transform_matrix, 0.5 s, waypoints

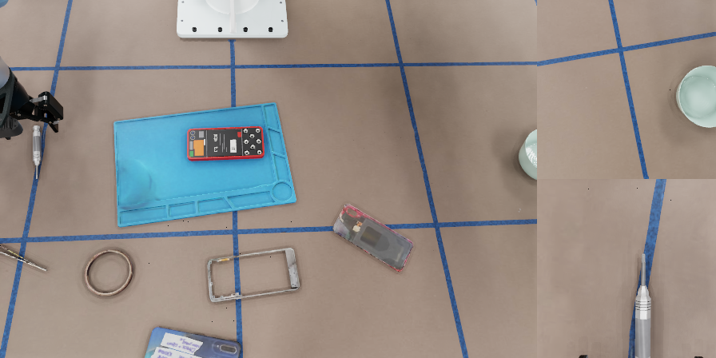R 381 -408 32, 0 0 -100, 14 -99 0, 88. L 428 832 227, 4 -6 -100, -20 -98 5, 88. Camera 847 -4 805, -41 7 -91, 6 100 5
right matrix: 0.990 0.142 0.002 0.381 0.142 -0.990 -0.005 -0.408 0.001 0.005 -1.000 0.032; gripper: 0.088
left matrix: 0.978 -0.204 0.037 0.428 -0.201 -0.978 -0.062 0.832 0.048 0.053 -0.997 0.227; gripper: 0.088

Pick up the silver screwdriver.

right matrix: 0.990 0.141 0.002 0.382 0.141 -0.990 -0.006 -0.410 0.001 0.006 -1.000 0.014; gripper: 0.044
left gripper: 0.038
